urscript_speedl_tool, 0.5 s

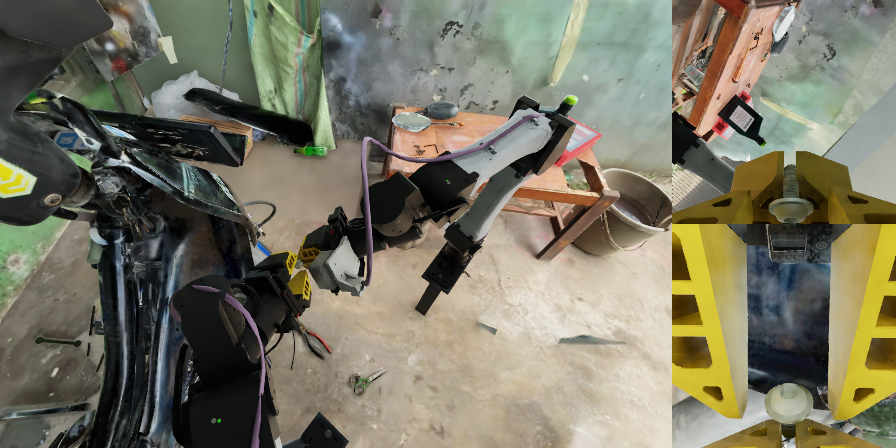R -52 456 259, -89 44 -9, -43 -79 45, 5. L -64 449 235, 35 34 87, -42 -78 47, 28. Camera 1151, 0 81 58, 100 0 0

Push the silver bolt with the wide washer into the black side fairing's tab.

speedl(in_tool([0.000, 0.001, -0.001, 0.00, 0.00, 0.01]), a=5) # right
rq_move(255) # right
speedl(in_tool([0.001, 0.001, 0.000, 0.00, 0.01, 0.00]), a=5) # left
rq_move(231) # left
